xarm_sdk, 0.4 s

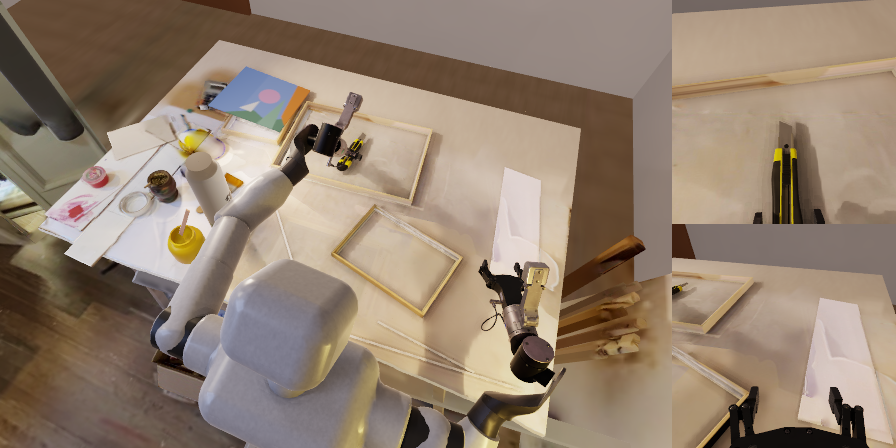R 463 -325 109, 91 28 -29, 29 -96 -2, 71. L 739 187 36, 62 -3 -78, -5 -100 -1, 54. Camera -94 -120 985, 50 21 -84, 38 -92 -1
right.set_servo_cartesian([463.5, -325.3, 109.4, -176.8, -73.2, 13.7])
right.set_gripper_position(850)
left.set_servo_cartesian([738.8, 187.4, 35.8, -179.6, -38.3, -3.2])
left.set_gripper_position(644)

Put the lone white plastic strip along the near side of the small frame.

left.set_servo_cartesian([731.8, 171.5, 74.7, -172.0, -36.2, -17.7])
left.set_gripper_position(654)
